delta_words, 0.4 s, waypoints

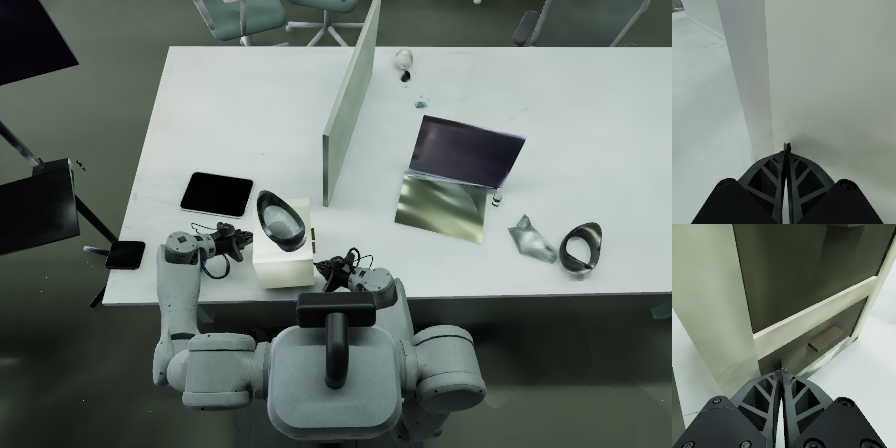R -35 1164 511, -72 50 49, 56 0 83, 0. L -230 1161 610, 72 51 48, 56 -1 -83, 0. Camera 1231, 2 87 49, 100 -2 0

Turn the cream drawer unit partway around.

R right 9 near 17 tipaway 0 L right 35 up 1 away 19 tipnear 1 cw 7 tipleft 1
